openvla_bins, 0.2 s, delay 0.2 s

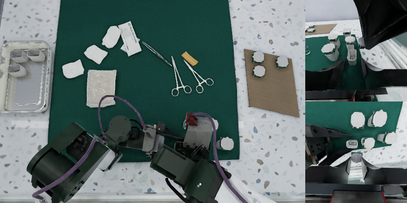R 98 162 739, 8 -22 97, 99 10 -5, 34. L 72 137 803, 99 17 2, -16 96 -24, 53. Camera 843, -2 -24 -97

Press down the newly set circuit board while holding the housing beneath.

128 128 128 128 128 129 67 128 128 128 128 128 128 160
